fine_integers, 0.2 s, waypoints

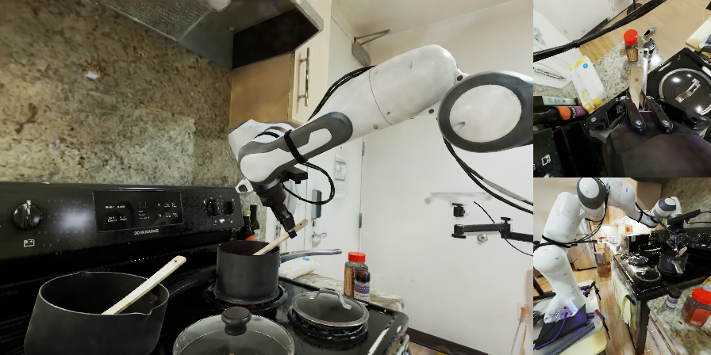R 644 -240 155, -25 -52 -82, -70 68 -22, 24. Camera 349 513 295, 45 -89 2, -89 -45 5
64361,-23972,15495,9417,-24672,5780,2369

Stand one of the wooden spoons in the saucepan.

64642,-24110,14902,9291,-24709,5739,5023
